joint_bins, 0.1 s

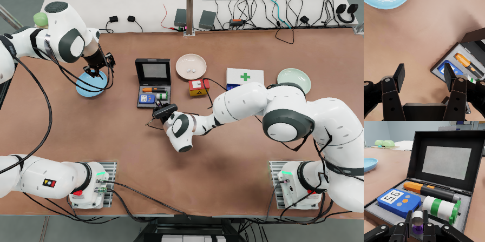R joints 48 60 26 -89 -134 122 140, 406 191 48, 83 44 -33, 45 -89 -4, 20. L joints -13 -3 2 -133 0 130 -49, 489 426 231, 0 0 -100, 61 -79 0, 61. Camera -11 32 940, 33 2 -95, -1 -100 -3

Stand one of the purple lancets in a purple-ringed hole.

128 128 128 128 128 128 128 11 128 128 128 128 128 128 128 174
